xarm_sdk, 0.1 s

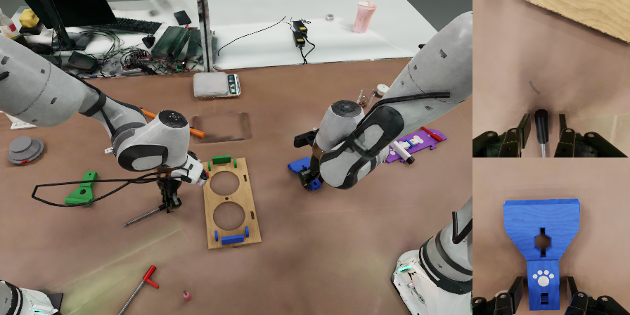R 326 -307 13, 7 2 -100, 30 -95 0, 56. L 293 172 15, -10 21 -97, -92 -39 1, 37. Camera -202 3 857, 62 -6 -79, -10 -99 0
right.set_servo_cartesian([326.0, -306.9, 13.2, -179.9, -4.1, 17.5])
right.set_gripper_position(539)
left.set_servo_cartesian([293.3, 172.0, 15.0, 179.5, 13.3, -67.1])
left.set_gripper_position(363)

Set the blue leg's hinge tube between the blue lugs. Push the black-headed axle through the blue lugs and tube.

right.set_servo_cartesian([325.0, -307.3, 16.0, -179.7, -4.3, 17.5])
right.set_gripper_position(537)
left.set_servo_cartesian([295.8, 171.0, 16.7, 179.6, 13.3, -67.2])
left.set_gripper_position(359)
